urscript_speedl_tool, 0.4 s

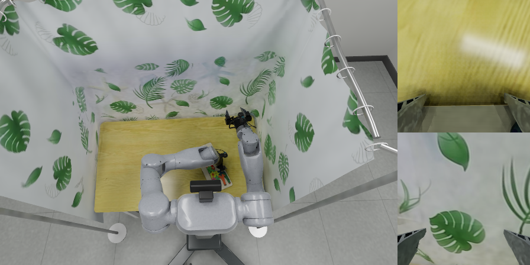R 192 1077 696, -18 25 95, 98 1 19, 78. L 138 1387 492, 39 90 17, 41 0 -91, 78. Camera 1401, -1 89 46, 100 1 0

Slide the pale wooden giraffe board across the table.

speedl(in_tool([0.000, 0.000, 0.000, 0.00, 0.00, 0.00]), a=5) # right
rq_move(0) # right
speedl(in_tool([-0.115, -0.002, -0.052, 0.03, -0.01, -0.11]), a=5) # left
rq_move(0) # left
